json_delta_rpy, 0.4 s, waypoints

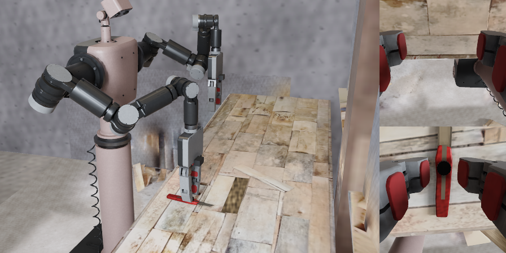R 442 -213 31, 0 0 -100, -9 -100 0, 46. L 345 419 188, 1 -2 -100, 1 -100 2, 105. Camera 939 -1620 855, -32 88 -34, 94 34 0

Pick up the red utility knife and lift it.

{"right": {"position": {"x": 1.7, "y": -1.3, "z": -2.6}, "rotation": {"roll": 0.1, "pitch": 0.2, "yaw": -0.1}}, "left": {"position": {"x": 1.3, "y": -1.8, "z": 1.0}, "rotation": {"roll": -0.1, "pitch": -0.1, "yaw": -0.1}, "grip": 1.00}}
